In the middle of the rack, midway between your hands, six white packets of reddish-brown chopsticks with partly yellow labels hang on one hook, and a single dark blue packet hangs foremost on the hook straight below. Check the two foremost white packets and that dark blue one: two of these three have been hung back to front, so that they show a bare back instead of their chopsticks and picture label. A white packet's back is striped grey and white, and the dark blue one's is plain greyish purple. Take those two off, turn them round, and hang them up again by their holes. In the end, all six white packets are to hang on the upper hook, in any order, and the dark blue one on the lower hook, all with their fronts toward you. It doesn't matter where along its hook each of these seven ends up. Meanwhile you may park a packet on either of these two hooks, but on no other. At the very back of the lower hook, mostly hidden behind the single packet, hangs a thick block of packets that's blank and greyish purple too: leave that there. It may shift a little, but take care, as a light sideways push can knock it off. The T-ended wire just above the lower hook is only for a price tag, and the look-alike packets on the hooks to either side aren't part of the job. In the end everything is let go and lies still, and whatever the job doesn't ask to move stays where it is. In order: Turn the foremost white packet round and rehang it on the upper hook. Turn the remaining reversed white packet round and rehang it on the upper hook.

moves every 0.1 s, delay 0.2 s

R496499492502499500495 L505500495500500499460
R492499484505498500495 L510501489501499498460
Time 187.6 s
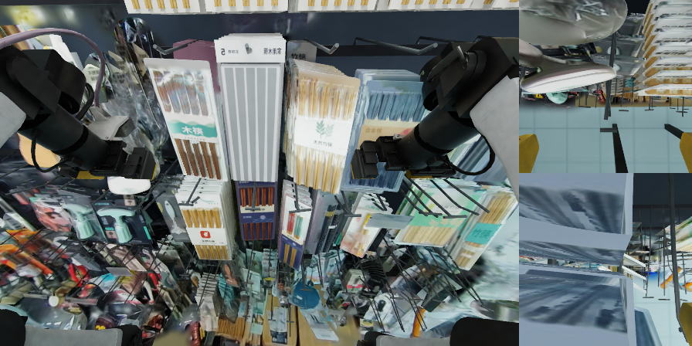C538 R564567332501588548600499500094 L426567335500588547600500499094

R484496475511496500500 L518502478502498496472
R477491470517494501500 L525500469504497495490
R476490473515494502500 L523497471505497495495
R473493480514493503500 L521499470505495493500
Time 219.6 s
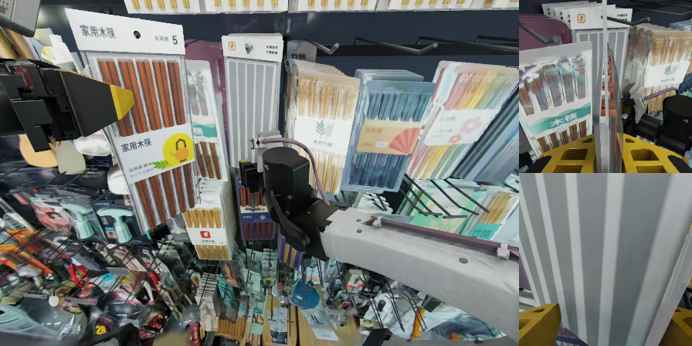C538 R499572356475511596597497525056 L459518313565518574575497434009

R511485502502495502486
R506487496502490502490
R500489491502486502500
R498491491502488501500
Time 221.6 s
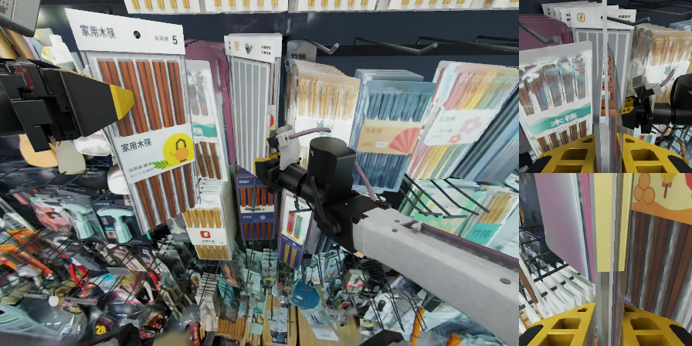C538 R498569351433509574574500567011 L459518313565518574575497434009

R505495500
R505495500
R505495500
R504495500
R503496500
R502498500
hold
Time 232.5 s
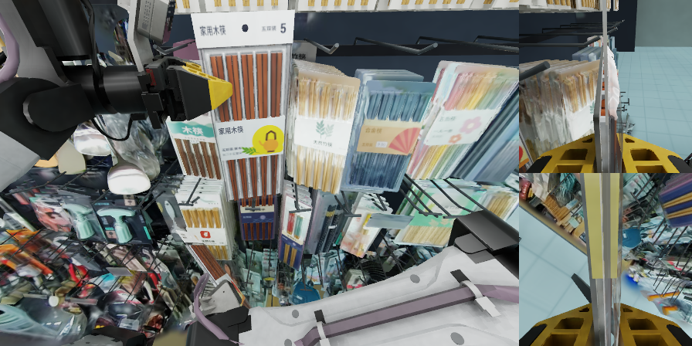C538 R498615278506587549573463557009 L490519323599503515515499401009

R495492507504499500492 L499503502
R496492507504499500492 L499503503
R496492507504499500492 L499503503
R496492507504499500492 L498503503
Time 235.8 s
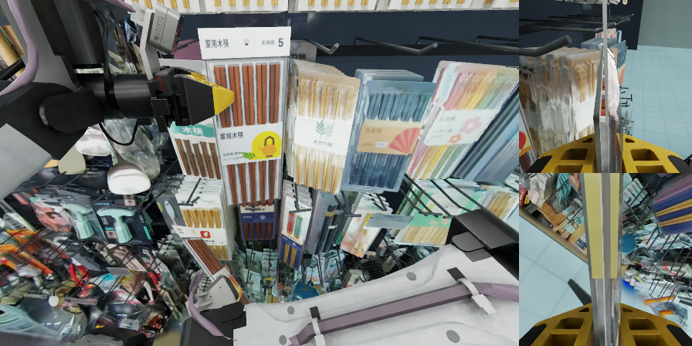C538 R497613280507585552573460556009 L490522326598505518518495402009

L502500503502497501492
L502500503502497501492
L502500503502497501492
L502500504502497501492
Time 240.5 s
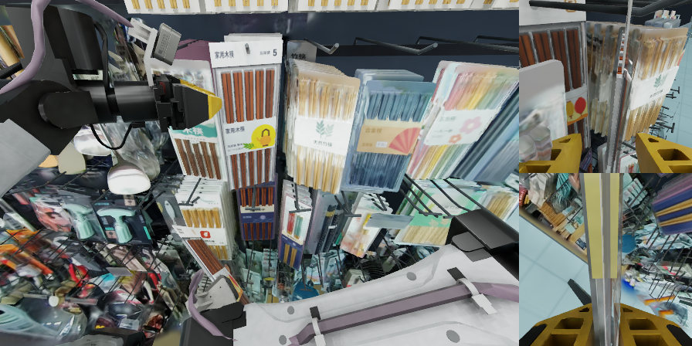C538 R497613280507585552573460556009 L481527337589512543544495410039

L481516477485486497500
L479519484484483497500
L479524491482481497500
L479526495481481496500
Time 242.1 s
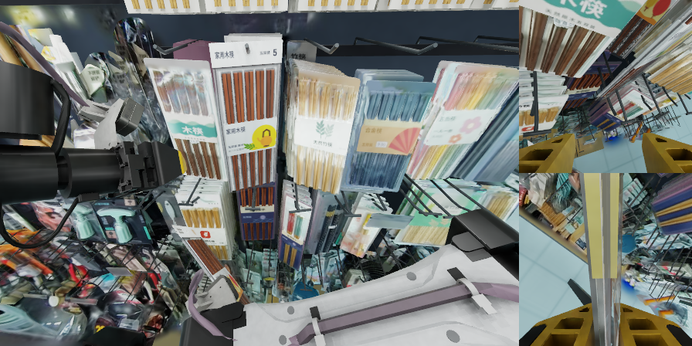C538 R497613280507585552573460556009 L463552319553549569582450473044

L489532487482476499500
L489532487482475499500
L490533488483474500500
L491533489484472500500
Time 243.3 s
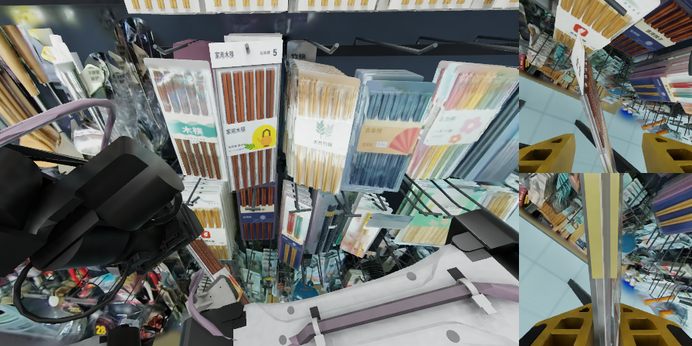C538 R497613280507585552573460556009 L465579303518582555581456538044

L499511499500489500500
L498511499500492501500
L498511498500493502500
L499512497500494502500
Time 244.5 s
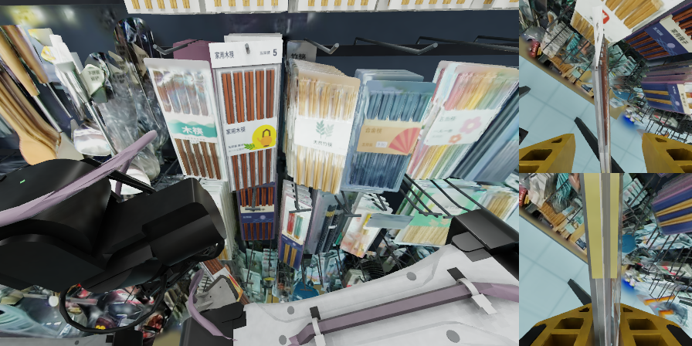C538 R497613280507585552573460556009 L468585299508585552574460554044

L496505501
L496505501
L496504501
L497502500
hold
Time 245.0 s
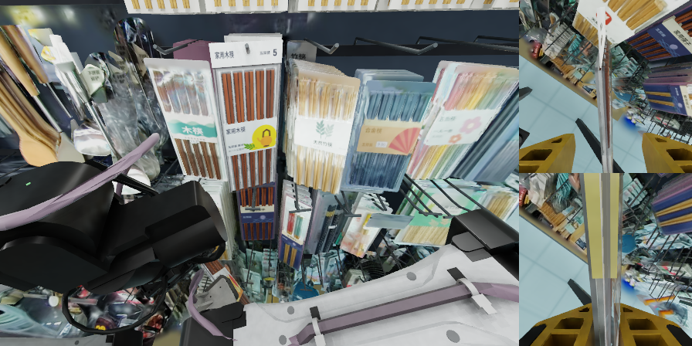C538 R497613280507585552573460556009 L467586300506585552575461554044

hold
hold
L499505503
L500510506
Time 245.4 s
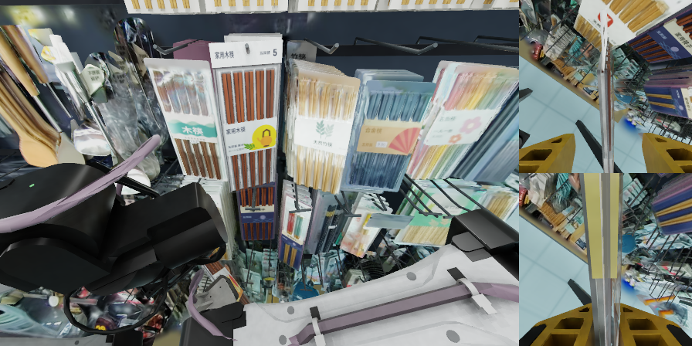C538 R497613280507585552573460556009 L467586300505585553574461554044

L501515510501501500486
L500516512501501500486
L499516511500502501493
L500511507
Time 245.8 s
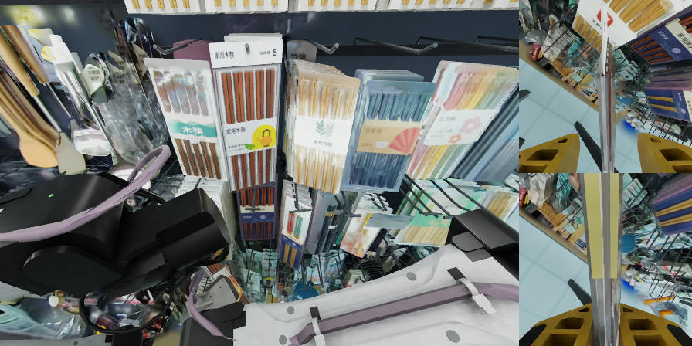C538 R497613280507585552573460556009 L467591302505584554574460555031

L501509505499503501500
L501508505
L501508505
L501507504
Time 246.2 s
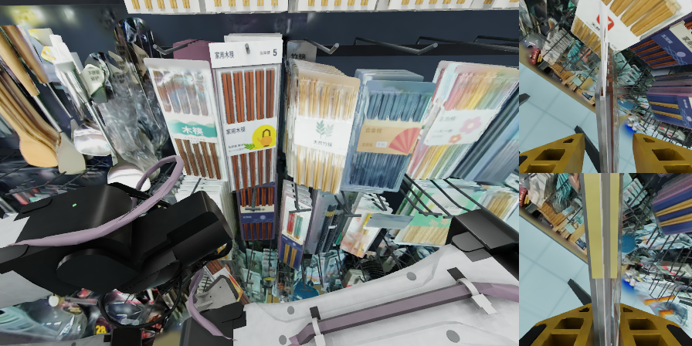C538 R497613280507585552573460556009 L467594304504584555574461554031

L501506504
L501506504
L501506504
L501504502498502499493
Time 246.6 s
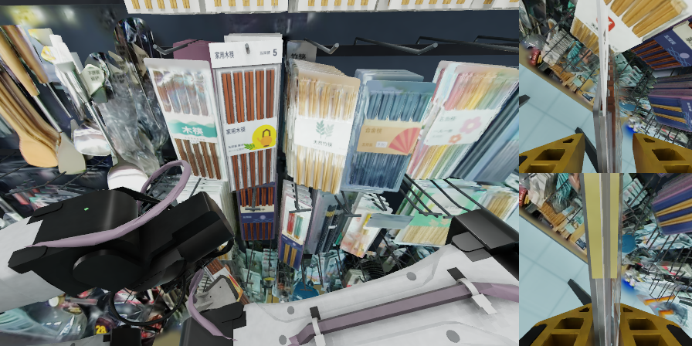C538 R497613280507585552573460556009 L467597306504584555575461554031

L501502501498501499493
L502501501
L502500501
L502500501
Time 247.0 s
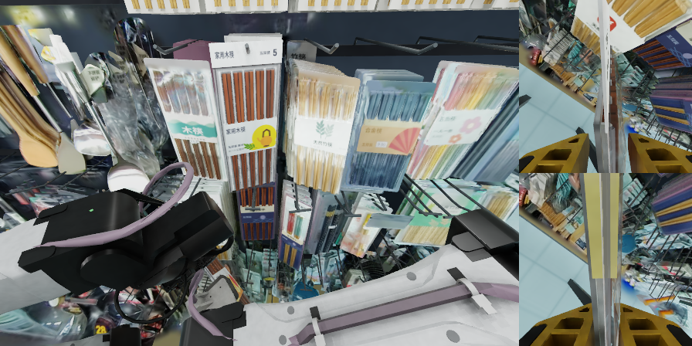C538 R497613280507585552573460556009 L467598306504584554575462554024

L502500501
L502500501499501498493
L502500501499501498493
L502500501
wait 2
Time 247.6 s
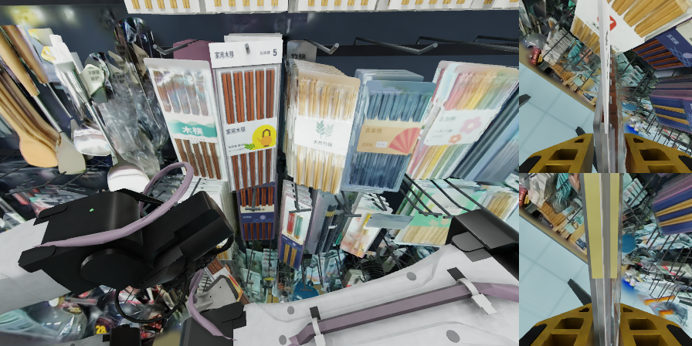C538 R497613280507585552573460556009 L467598306504584554575462554018

hold
L501500500500501500482
L500500500500501500482
L500500499500500500492
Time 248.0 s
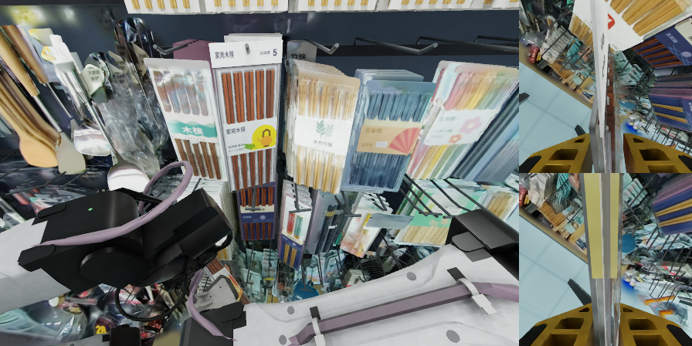C538 R497613280507585552573460555009 L468598307506584553575461554014

L499501499500500501492
L499501499500500501492
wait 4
R500500500500499500540
R500500500500499500540
R500501499499499500533
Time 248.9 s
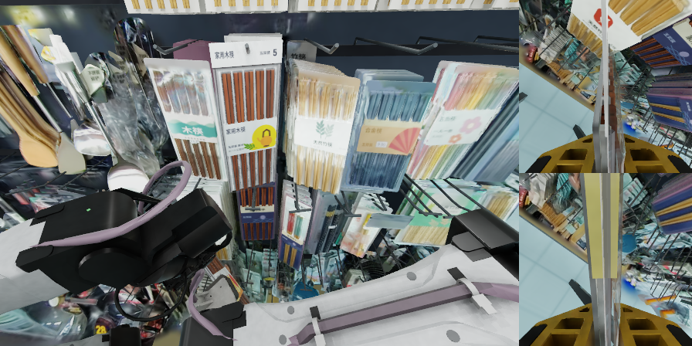C538 R496613280506585552573460555015 L468598307506584554574460554009

R500501498499500500508 L501498501
R501502498 L501498501
R501502498 L501498501
R501502498 L501498501
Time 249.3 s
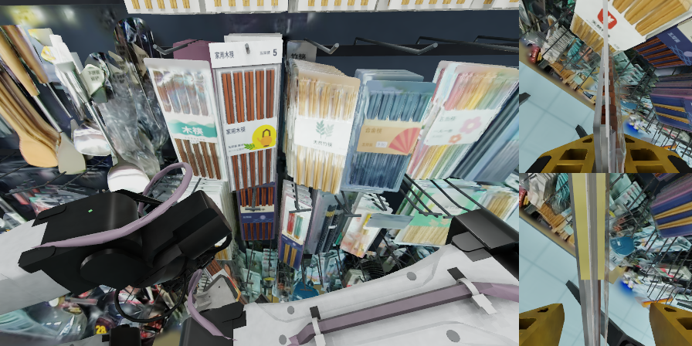C538 R496613281506584553572459556054 L467599307505585553575462554009

R501502498 L501498501
R500496494 L501498501
R500490490 L501498501
R503478483498502502500 L501498501
R504471476498502504500 L501498501
R508480483497502506500 L501498501
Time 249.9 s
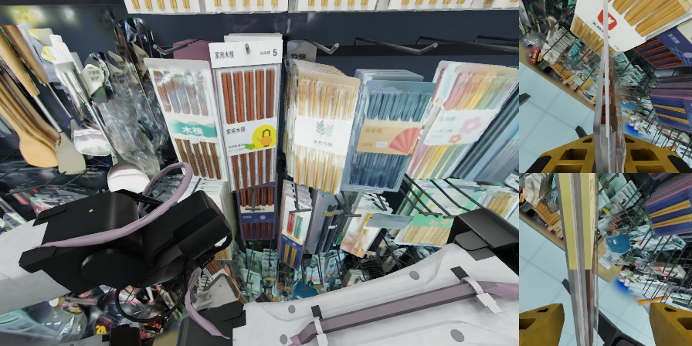C538 R498610280508584554571457556054 L467599307505584553575462554009

R510491493495503508500 L501498501
R523497504494501508500 L501498501
R535501510494499507500 L501498501
R532503510495498505500 L501498501
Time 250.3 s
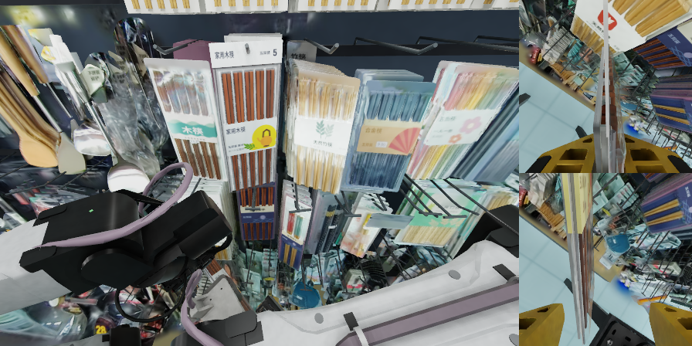C538 R500603277505584554572459557054 L467599307505584553575462554009

R532504510495497505500 L499495499500503498492
R534506512494495504500 L496493497501505497492
R531506509494495503500 L496492496501507497492
R523505506495494502500 L489488492501512495492
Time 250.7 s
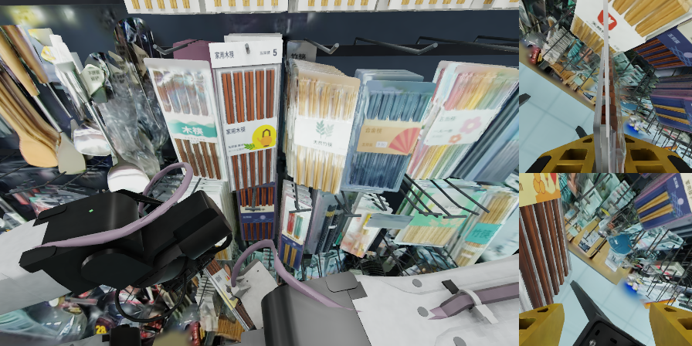C538 R511602282497586551574467558054 L467598307505584554575461553009

R518507503495494500500 L484486488501518494492
R512508500496496499500 L482483482503523494492
R505507497496496499500 L485484477503528495492
R501508495497497498500 L492485475505530497492
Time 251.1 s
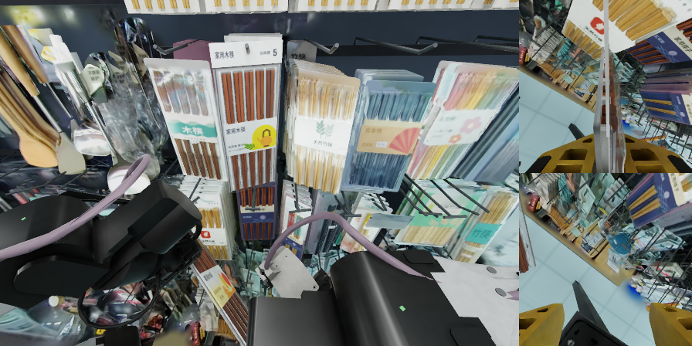C538 R519602286492587549574472561054 L462593305516581556575453546009

R501508495497499499500 L499483475507532497492
R501508496497499499500 L507478475510533496492
R501507496497500499500 L512472476513532495492
R500507495497500499500 L518466479516532494492
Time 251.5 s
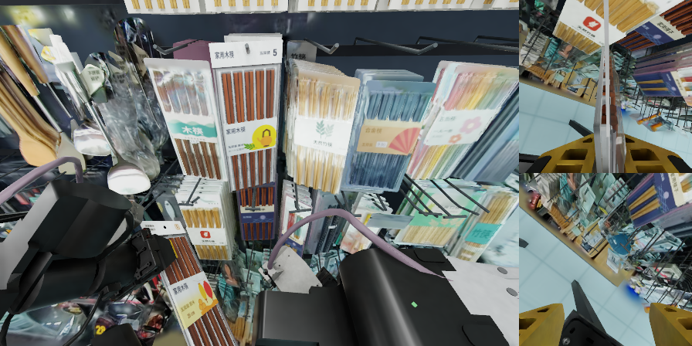C538 R520602286492587549573472563054 L456588300531576557580447527009

R500507495497500500500 L520464481518530494492
R500507496497500500500 L522462485520529495492
R501507496497500500500 L524459487521529495492
R500507496497500500500 L523456493523526496492
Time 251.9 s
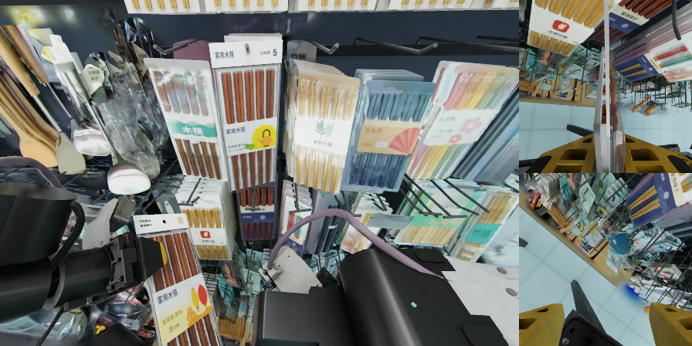C538 R520602286492587549572472563054 L458581296546567558582443502009

R500507495497500500500 L523454496524525496492
R500507495497500500500 L523454499524524497492
R501507496497500500500 L523454501524525498492
R501507496497500500500 L524454504524526498492
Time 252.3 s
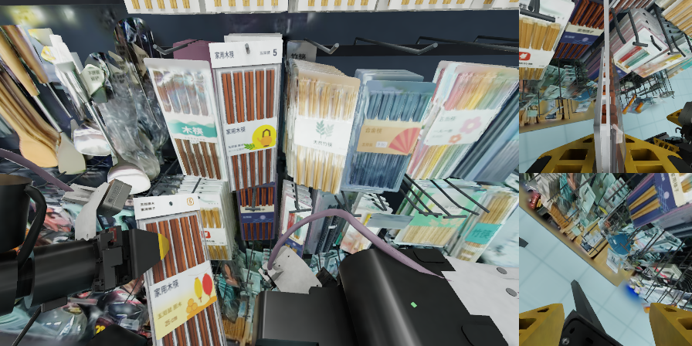C538 R520602286492587549572472563055 L462569296558554561579443475009

R501507496497500500500 L526452504526527498492
R501507495497500500500 L528450504527528498492
R500507495497500500500 L526451504525526499492
R500507496497500500500 L525453505523525499492
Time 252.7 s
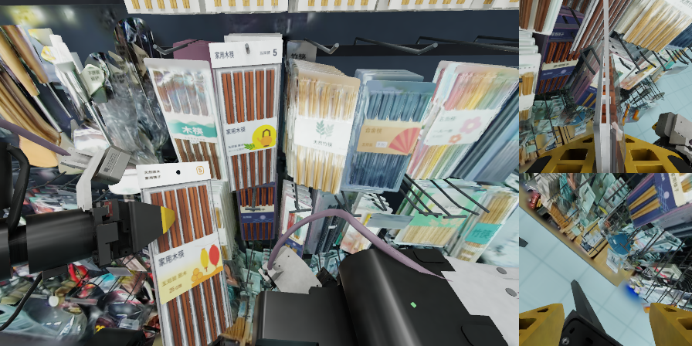C538 R520602286492587549572472563055 L466557301568540561573451452009

R501507496497500500500 L525455507523524499492
R501507496497500500500 L527455505523524499492
R501507495497500500500 L528455503522524499492
R500506495497500500500 L521467496516518499492
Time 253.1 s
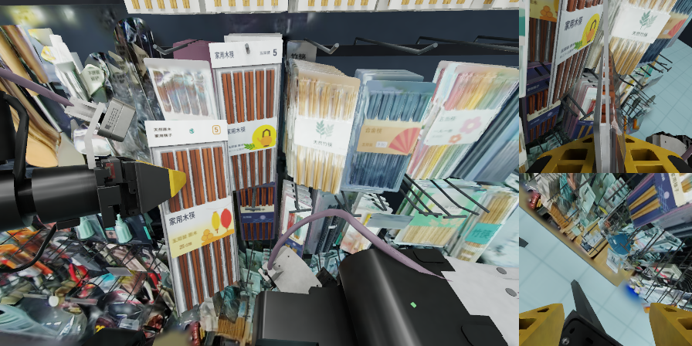C538 R520602286492587549572472563055 L472544308579527555562465429009

R500506496497500500500 L520468496516518498492
R501506496497500500500 L523463496518519498492
R501506496497500500500 L520467495516517498492
R500506495497500500500 L520468496515517498492
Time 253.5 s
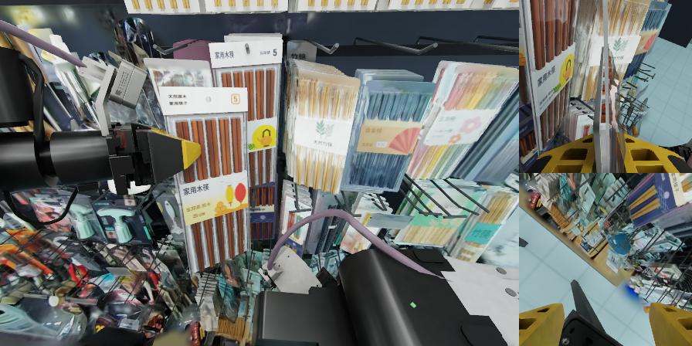C538 R520602286492587549572472563055 L480532313588517545548479415009

R500506495497500500500 L520467496517517498492
R500506496497500500500 L517467492516515498492
R501506496497500500500 L514476497512515498492
R500506496497500500500 L511481501511515498492
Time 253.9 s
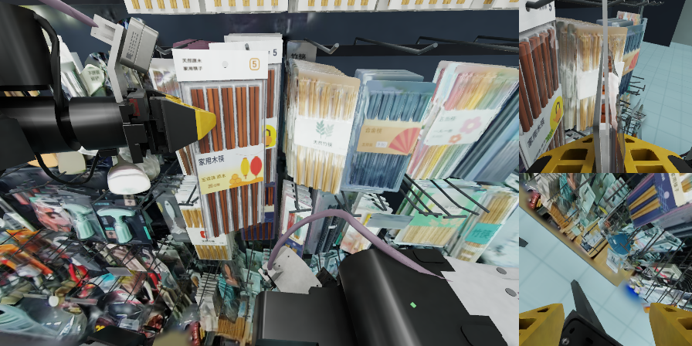C538 R520602286492587549572472563055 L485525316592512538539488409009

R500506495497500500500 L509482499510514498492
R500506495497500500500 L506488498507513498492
R500506496497500500500 L504489497507512497492
R501506496497500500500 L502489498507511497492
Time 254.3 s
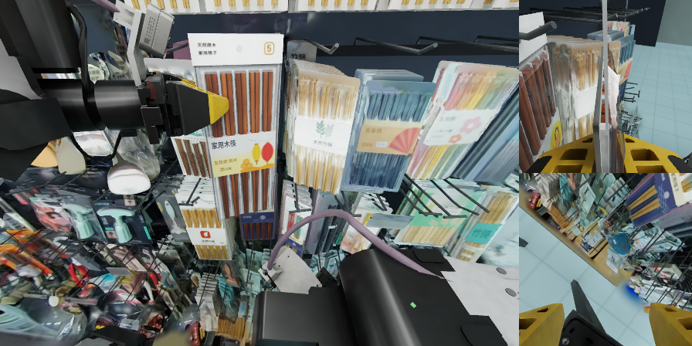C538 R520602286492587549572472563055 L489523321595509529530492405009

R500506496497500500500 L501493498504509498492
R500506495497500500500 L501496499502508499492
R500506495497500500500 L500495497502507499492
R500506496497500500500 L500493497503507499492
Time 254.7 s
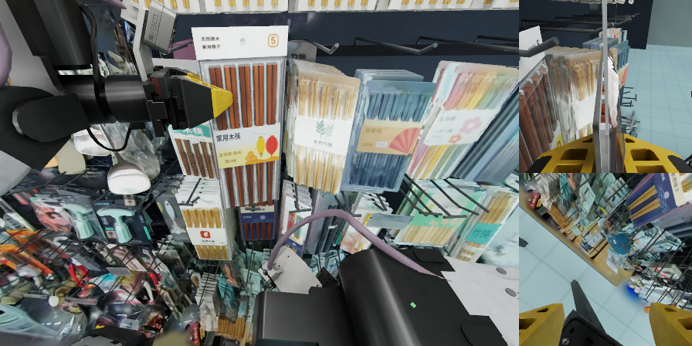C538 R520602286492587549572472563055 L490521323597505523523496403009

R501506496497500500500 L499492498503507498492
R500506495497500500500 L500491498504507498492
R500506495497500500500 L499492496503506499492
R500506496497500500500 L499493493502505499492
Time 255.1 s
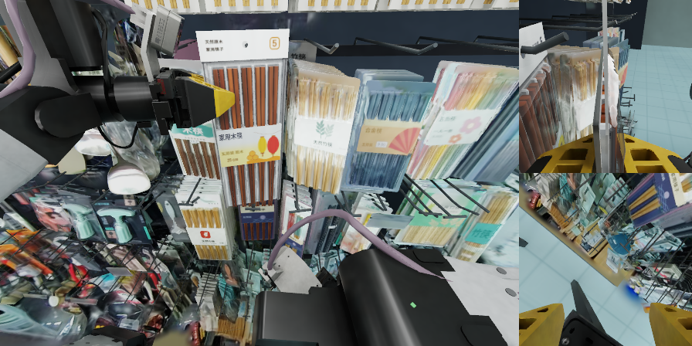C538 R520602286492587549572472563055 L490522325598505520520496402009

R501506496497500500500 L498491492503504499492
R501506496497500500500 L498491491503504499492
R500506495497500500500 L498491491503504499492
R500506495497500500500 L498491491503504499492
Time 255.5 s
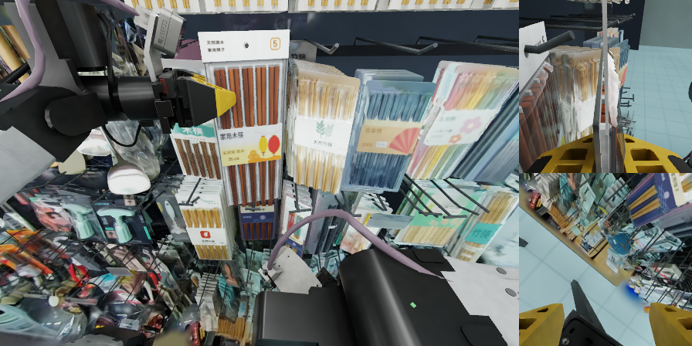C538 R520602286492587549572472563055 L490522326598505519519495402009

R500507496497500500500 L498491492503504499492
R501506496497500500500 L498491492503504499492
R500506495497500500500 L498491492504504499492
R500506495497500500500 L498491492504503499492
R501506496497500500500 L498491492504503499492
R501506496497500500500 L498491493503503499492
R501506496497500500500 L498491492503503499492
R500506495497500500500 L498491492503503499492
R500506495497500500500 L498491492504503499492
R500506496497500500500 L498491492504503499492
R501506496497500500500 L498492492504503499492
R501506496497500500500 L498492492503503499492
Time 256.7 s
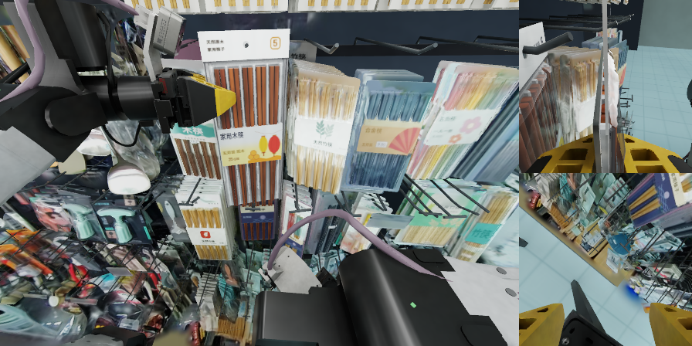C538 R520602286492587549572472563055 L490522326598504518518495402009

R500506495497500500500 L498492492503503499492
R500506495497500500500 L498492492503503499492
R500506496497500500500 L498492492503503499492
R501506496497500500500 L498492492503503500492
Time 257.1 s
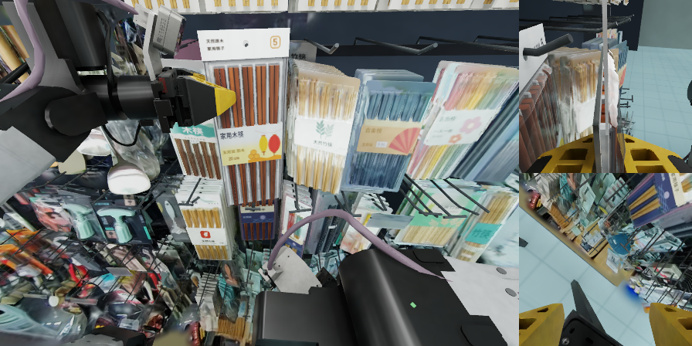C538 R520602286492587549572472563055 L490522326598504518518495402009

R501506496497500500500 L498493492503503500492
R500506495497500500500 L498492492504503499492
R500506495497500500500 L498491493505503499492
R500506496497500500500 L498492493504503499492
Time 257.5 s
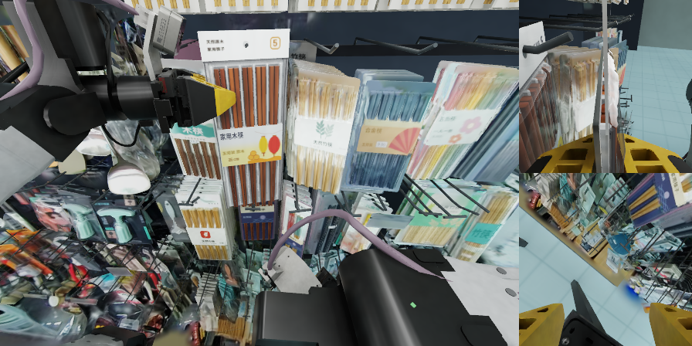C538 R520602286492587549572472563055 L490522326598505518518494402009

R501506496497500500500 L498494493503503500492
R501506496497500500500 L498494493503503500492
R500506495497500500500 L500494495504502500492
R500506495497500500500 L501494498505500500492
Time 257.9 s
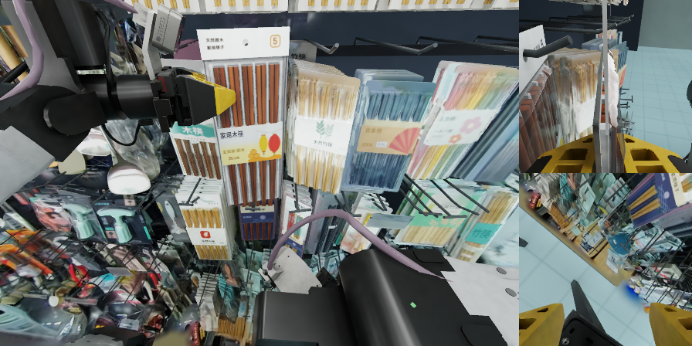C538 R520602286492587549572472563055 L490522326598504518518494402009

R500506496497500500500 L503495500506498501492
R501506496497500500500 L503496501506498501492
R501506496497500500500 L502495500506498501492
R500506495497500500500 L501495498505499500492
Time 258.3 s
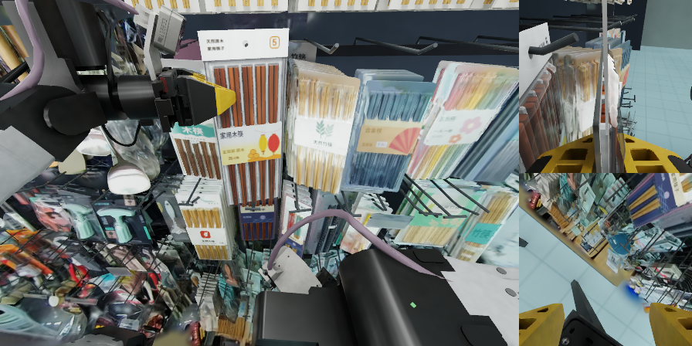C538 R520602286492587549572472563055 L490522327598505521521495402009

R500506495497500500500 L501495499504499500492
R500506496497500500500 L500495500504498500492
R501506496497500500500 L500495501504498500492
R501506496497500500500 L499495502504497501492
